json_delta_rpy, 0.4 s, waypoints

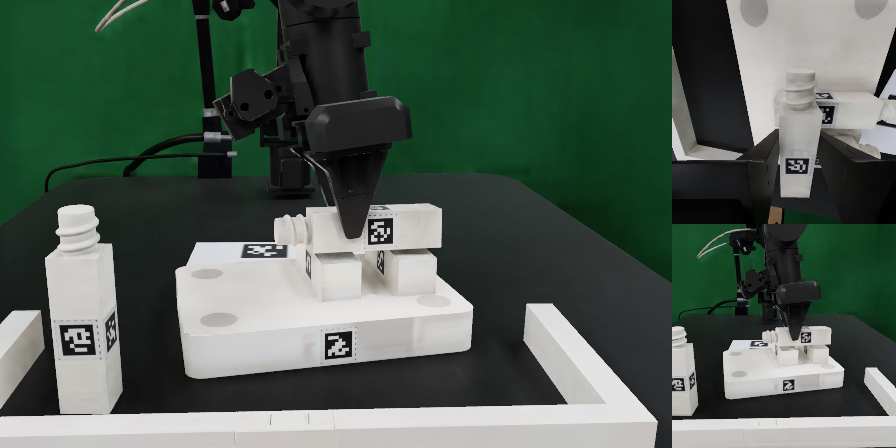R 478 12 88, 9 13 -99, -99 -9 -10, 26. Camera 1009 -67 230, -96 13 -26, 13 99 1

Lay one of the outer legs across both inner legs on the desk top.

{"arm": {"position": {"x": 0.2, "y": 0.0, "z": -2.5}, "rotation": {"roll": 0.0, "pitch": -0.2, "yaw": 0.0}, "grip": 0.51}}
